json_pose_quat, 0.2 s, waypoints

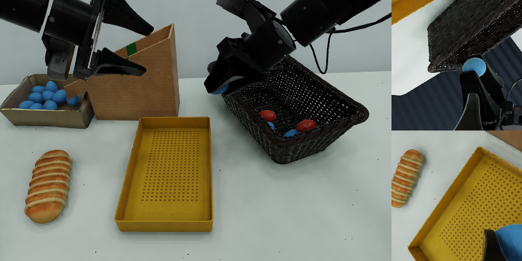R 428 -18 161, 11 67 -74, 55 -66 -51, 34. L 433 104 223, 22 -82 -53, 85 -11 52, 64. Camera 29 13 416, 75 2 -66, 1 -100 -2
{"right": {"position": [0.428, -0.018, 0.161], "rotation": [0.327, -0.897, -0.253, -0.153], "gripper": 0.034}, "left": {"position": [0.433, 0.104, 0.223], "rotation": [0.458, 0.727, 0.488, -0.153], "gripper": 0.064}}

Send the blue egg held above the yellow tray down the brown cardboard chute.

{"right": {"position": [0.427, 0.018, 0.186], "rotation": [0.374, -0.889, -0.193, -0.182], "gripper": 0.024}, "left": {"position": [0.424, 0.097, 0.217], "rotation": [0.476, 0.696, 0.505, -0.183]}}
